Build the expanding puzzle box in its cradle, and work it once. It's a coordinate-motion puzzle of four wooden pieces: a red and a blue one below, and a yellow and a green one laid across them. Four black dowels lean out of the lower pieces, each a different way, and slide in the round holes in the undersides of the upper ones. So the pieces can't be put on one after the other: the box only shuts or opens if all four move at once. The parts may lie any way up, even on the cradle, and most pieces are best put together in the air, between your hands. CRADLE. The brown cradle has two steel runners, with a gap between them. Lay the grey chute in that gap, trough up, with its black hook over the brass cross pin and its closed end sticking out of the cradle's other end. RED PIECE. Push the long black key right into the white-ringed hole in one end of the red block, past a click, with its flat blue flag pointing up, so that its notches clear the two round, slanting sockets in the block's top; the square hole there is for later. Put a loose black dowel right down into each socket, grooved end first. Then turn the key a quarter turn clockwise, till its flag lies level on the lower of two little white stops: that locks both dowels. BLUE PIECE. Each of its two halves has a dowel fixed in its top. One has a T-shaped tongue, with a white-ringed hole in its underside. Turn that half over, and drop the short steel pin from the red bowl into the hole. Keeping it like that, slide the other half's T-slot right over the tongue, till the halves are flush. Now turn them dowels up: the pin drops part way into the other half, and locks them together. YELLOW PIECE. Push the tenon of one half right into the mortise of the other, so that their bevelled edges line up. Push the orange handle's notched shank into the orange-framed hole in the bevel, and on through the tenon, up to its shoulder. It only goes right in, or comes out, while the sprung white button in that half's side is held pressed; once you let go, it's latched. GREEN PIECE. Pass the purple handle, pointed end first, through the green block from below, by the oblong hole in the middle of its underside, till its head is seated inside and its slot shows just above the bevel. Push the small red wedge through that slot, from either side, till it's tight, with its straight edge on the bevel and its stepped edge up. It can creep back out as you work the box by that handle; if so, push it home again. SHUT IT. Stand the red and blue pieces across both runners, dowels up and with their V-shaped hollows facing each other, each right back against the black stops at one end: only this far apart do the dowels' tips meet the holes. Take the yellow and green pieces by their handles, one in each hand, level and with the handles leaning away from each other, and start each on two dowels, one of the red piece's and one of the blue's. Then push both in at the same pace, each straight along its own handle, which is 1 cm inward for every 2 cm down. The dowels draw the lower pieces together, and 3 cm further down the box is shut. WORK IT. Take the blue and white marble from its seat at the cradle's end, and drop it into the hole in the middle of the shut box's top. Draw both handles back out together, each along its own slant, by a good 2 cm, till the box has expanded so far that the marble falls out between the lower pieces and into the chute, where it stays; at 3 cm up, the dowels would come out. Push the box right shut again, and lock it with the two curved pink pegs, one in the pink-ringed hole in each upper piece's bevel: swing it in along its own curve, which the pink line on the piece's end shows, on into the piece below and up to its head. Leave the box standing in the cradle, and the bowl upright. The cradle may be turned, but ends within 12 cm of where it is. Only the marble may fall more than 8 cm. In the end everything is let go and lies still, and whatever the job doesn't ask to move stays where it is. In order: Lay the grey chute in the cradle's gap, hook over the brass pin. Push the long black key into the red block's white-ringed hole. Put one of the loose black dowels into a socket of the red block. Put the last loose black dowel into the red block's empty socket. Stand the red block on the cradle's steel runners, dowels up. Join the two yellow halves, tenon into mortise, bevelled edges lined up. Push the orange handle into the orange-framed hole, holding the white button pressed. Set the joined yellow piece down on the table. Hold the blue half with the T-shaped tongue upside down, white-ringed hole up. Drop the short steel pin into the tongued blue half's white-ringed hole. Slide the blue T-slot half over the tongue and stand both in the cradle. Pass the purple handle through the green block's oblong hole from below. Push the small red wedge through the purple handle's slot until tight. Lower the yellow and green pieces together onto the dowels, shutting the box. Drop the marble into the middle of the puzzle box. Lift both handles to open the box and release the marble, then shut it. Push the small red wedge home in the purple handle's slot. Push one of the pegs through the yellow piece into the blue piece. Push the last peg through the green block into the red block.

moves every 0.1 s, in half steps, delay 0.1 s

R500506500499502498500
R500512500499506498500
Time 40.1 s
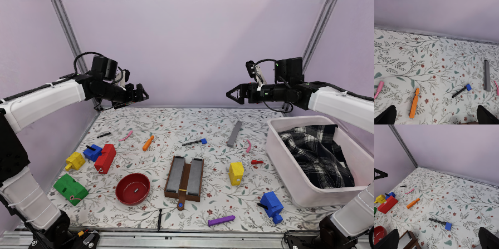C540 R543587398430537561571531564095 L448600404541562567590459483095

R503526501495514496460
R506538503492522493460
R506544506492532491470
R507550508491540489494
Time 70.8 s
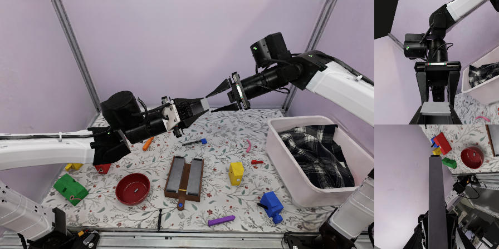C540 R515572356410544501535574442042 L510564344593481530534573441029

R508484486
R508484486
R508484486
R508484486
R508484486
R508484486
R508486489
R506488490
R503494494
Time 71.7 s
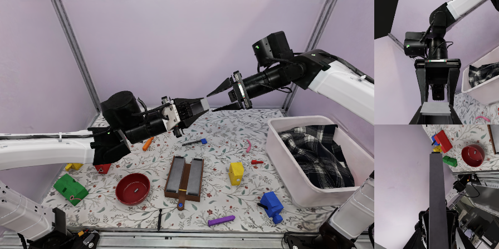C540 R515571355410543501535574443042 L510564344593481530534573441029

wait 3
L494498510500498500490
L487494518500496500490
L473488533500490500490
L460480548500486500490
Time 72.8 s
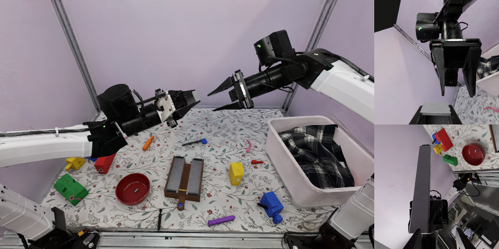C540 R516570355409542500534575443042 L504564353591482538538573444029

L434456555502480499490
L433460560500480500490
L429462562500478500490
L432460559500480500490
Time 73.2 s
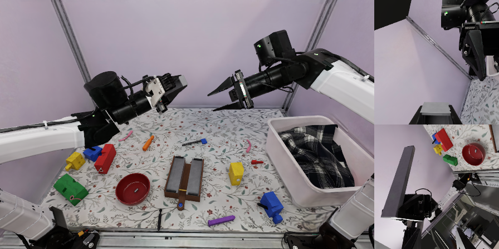C540 R516570355409542500534575443042 L494557364584480550546573450029

L434460555500480500490
L433458556500480500490
L433460556500480500490
L434466555498480501490
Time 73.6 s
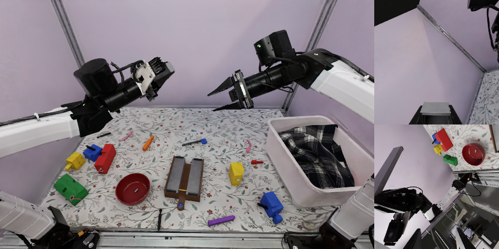C540 R516570355409542500534575443042 L486552373579480558552573456029

L435470557498480501490
L443476555497482502490
L451484552497484502490
L467496544496490505490
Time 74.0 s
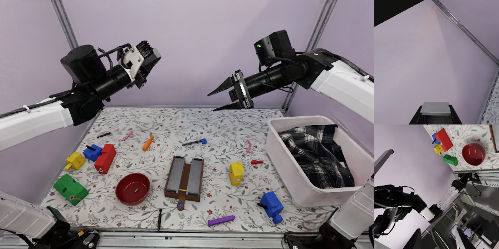C540 R516570355409542500534575443042 L474544382570477568558573464029

L475502537494492506490
L478502531493492504490
L478500526495494503490
L480498522497494502490
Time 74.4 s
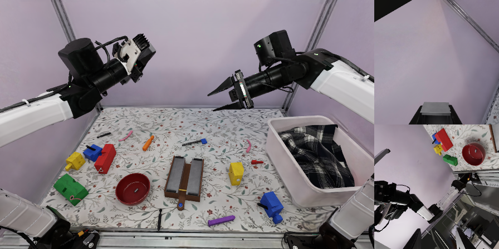C540 R516570355409542500534575443042 L471543388567479571559573466029

L482500521497494502490
L485502518
L485502518
L483500519497496502490
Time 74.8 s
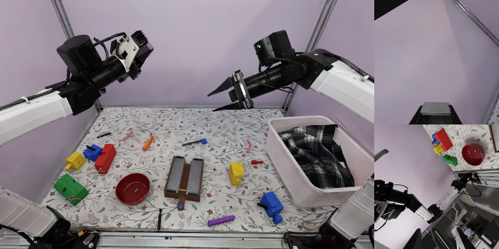C540 R516570355409542500535574443042 L468542390565479573560573468029

L485500518498496501490
L489502513
L491504509
L494504506
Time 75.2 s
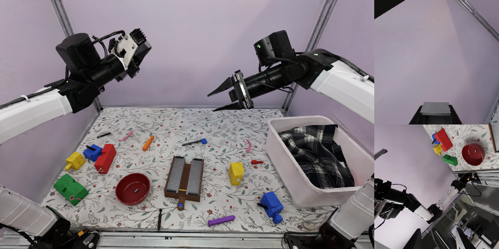C540 R516570355409542500535574443042 L467541392563479574561573469029

L496504505
L496504505
L496504505
L496502505
L496504505
L496502505
L497502502
L497502502
L497502502
L497502502
L497502502
L497502502
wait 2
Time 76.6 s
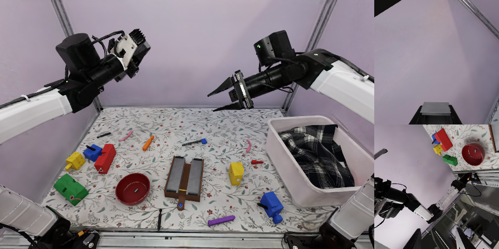C540 R516570355409542500535574443042 L466542393563480575561573469029

hold
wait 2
R497504499504498500500
R494506497506498499500
R491514496516494496500
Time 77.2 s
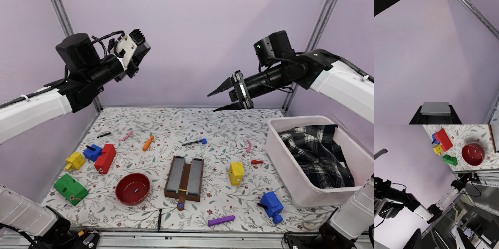C540 R516571355409542500535574443042 L466542393563480575560573468029

R487516498525492495500
R484524500537490493500
R477534499545488491500
R473538501554486490500
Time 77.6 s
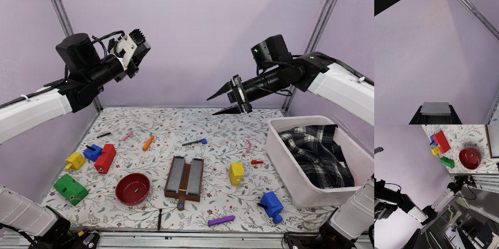C540 R515574354411545499539577450042 L466542393563480575560573468029

R472534504561484491500
R474530507566484491500
R475528509569482491500
R475528509568482490500
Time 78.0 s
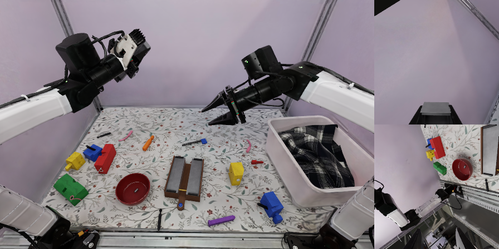C540 R512582353414551501548583471042 L466542393563480575561573468029

R475528509568482490500
R475528509568480490500
R477528508568480490500
R477524508568480490500 L500488500
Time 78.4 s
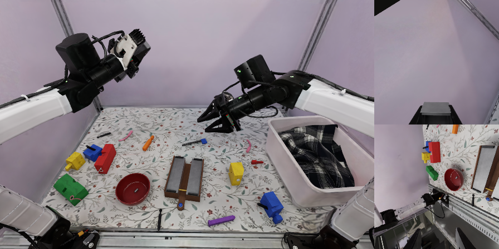C540 R510588352417556505556583497042 L466542393563480575561573468029

R477522508568480490500 L500478500
R476520506568478490500 L500450500
R479520507567478488500 L501436502
R479520507565478489500 L506432503492498502490
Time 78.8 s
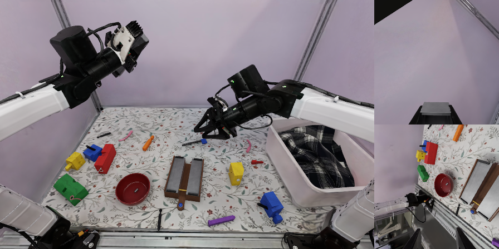C540 R507595350420560508560576524042 L465535392563477574562573470029

R482520508565478489500 L512436505486498503490
R482518508564476487500 L520476507475494505490
R482516508564476487500 L526516510465490503490
R481512506564476487500 L536578512454484503490
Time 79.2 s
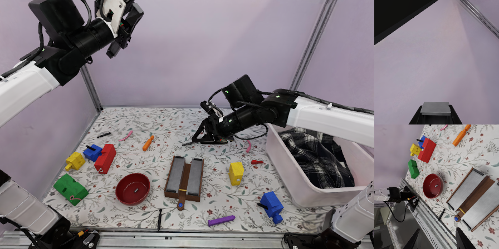C540 R506601348424564512561563549042 L465518390562475575564572472029

R482516505561478486500 L540614514446480502490
R486508508550484491500 L528608517455478502490
R487502510547484494500 L523616517457476501490
R488498511547484494500 L522626520457474501490
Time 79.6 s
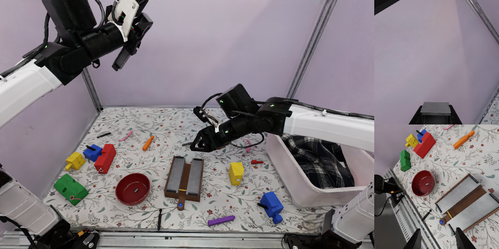C540 R504606347428567516558546568042 L471526389558488581566565463029

R489498509544484493500 L524626514457476501490
R485500506546484492500 L525624509456476499490
R487502505545484491500 L525626509456476499490
R487502505543486492500 L524626510459476500490
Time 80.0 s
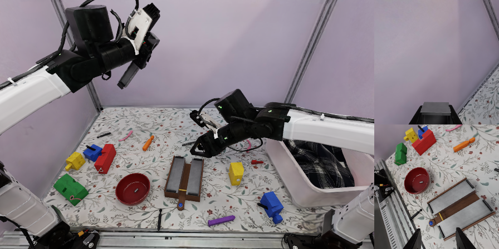C540 R504609346430568520553531579042 L474537389550501587571557458029

R487502505543484492500 L527636508457476501490
R487500505545484491500 L526638506455474502490
R490500506543484492500 L524628502457476501490
R490498506543484492500 L525630500457476501490
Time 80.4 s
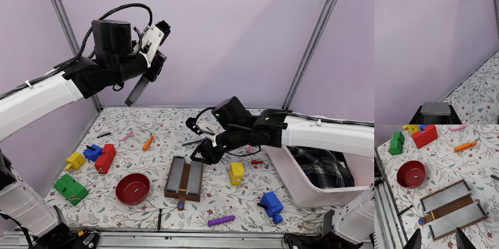C540 R504613344432570523546515587042 L479551389542516589576547455029

R490500506543484492500 L522626499457476501490
R490496506542484493500 L520612495463476500490
R489498504543484492500 L521606493462476498490
R489498504545484491500 L520600491464476497490
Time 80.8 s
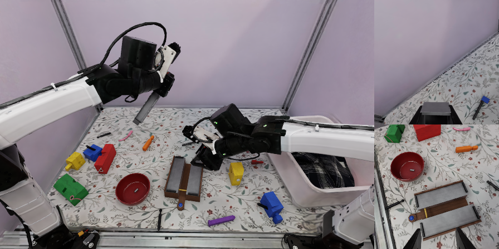C540 R504616343435571526538502592042 L482566389535532588580539454029

R490496506543484492500 L517588490466476496490
R490496506543484490500 L518594488464476497490
R492494507543484490500 L519600485462476498490
R492494507541486491500 L517598486465478499490
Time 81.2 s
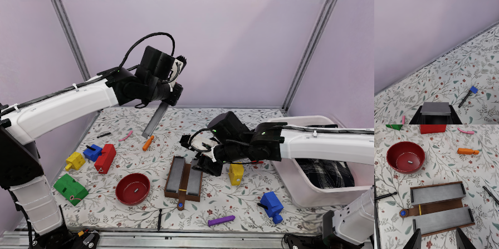C540 R504619341437572529528486595042 L487578388529545584585528456029

R493496504541484491500 L518602483464478502490
R493496504543484490500 L518604483464476502490
R491494505541484491500 L517594481466478501490
R491492505540484489500 L518600479464478502490
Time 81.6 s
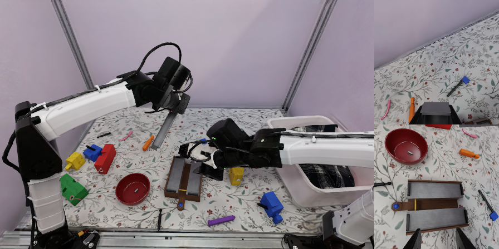C540 R505623339440572534515469594042 L491592387521560577591518461029

R491492505542484488500 L517604477462480501490
R494492506540486489500 L519596476463482500490
R497496502542486488500 L520604475462482501490
R497496502542484488500 L519606473459480500490
